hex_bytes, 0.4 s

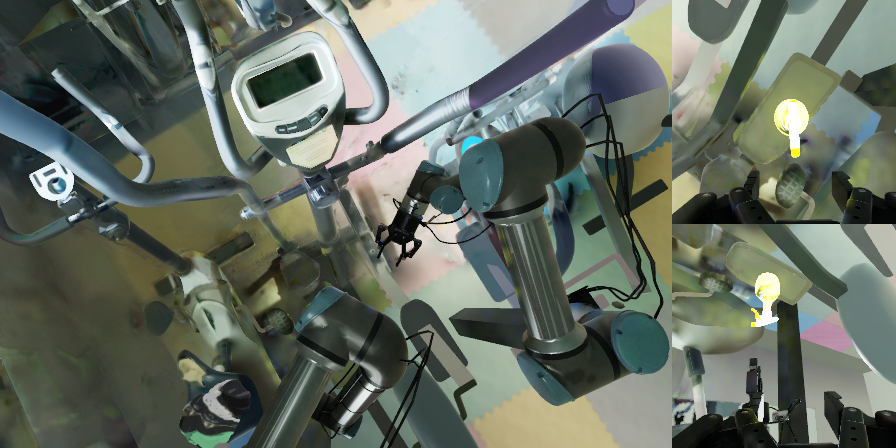R 163 1351 142, -36 50 -79, 91 -1 -42, 57. L -64 1517 -135, -4 100 4, -41 2 -91, 69. Camera 2074, 0 98 18, 100 0 0

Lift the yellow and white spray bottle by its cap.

8037FE8077F180780657E8A8829A6D7D385B79636C
